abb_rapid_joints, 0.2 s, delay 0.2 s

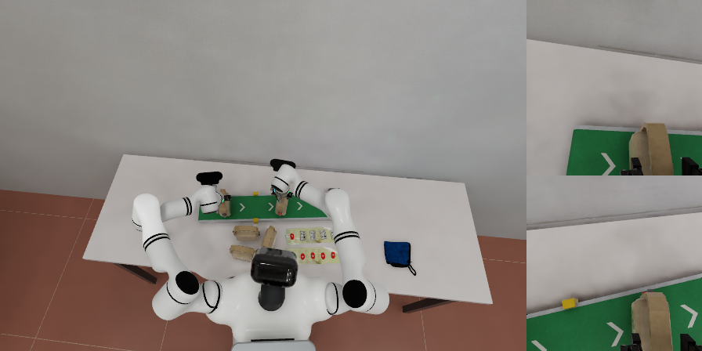R joints 91 100 -148 -46 79 68 68, 465 -49 173, 27 -5 -96, -20 -98 -1, 45. L joints -62 -70 156 91 -52 -53 -83, 455 218 172, 46 4 -89, 9 -100 0, 46. Camera -120 2 1398, 49 2 -87, 1 -100 -2
T_ROB_R: MoveAbsJ [90.6,100.1,-148.3,-45.6,78.8,68.2,68.3], vmax, fine, tool0;
T_ROB_R: g_MoveTo 45.3;
T_ROB_L: MoveAbsJ [-61.7,-70.4,156.1,91.1,-51.8,-53.2,-83.5], vmax, fine, tool0;
T_ROB_L: g_MoveTo 46.1;

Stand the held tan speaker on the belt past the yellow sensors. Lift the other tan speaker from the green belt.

T_ROB_R: MoveAbsJ [90.2,102.0,-149.0,-43.1,77.9,66.8,67.6], vmax, fine, tool0;
T_ROB_R: g_MoveTo 45.6;
T_ROB_L: MoveAbsJ [-61.3,-72.3,156.6,88.2,-51.2,-51.6,-82.5], vmax, fine, tool0;
T_ROB_L: g_MoveTo 46.4;
